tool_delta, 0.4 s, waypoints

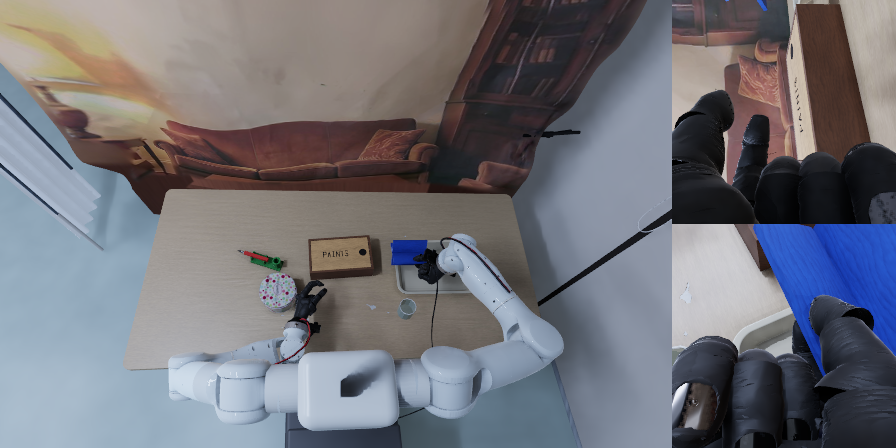R 287 1250 565, -41 45 79, 2 -86 50, 6, tips 15 -139 183, 9 -156 184, -6 -135 119, 4 -134 105, 26 -135 103. L -47 1257 465, 71 -42 56, -32 52 79, 24, tips 17 135 190, 19 170 187, -2 143 106, 14 142 90, 39 133 86. Camera 1410, 0 87 50, 100 0 0

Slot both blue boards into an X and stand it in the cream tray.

R457486492499487506494t500500500i500500500m500500500 L500500500500500500503t501500500i500499500
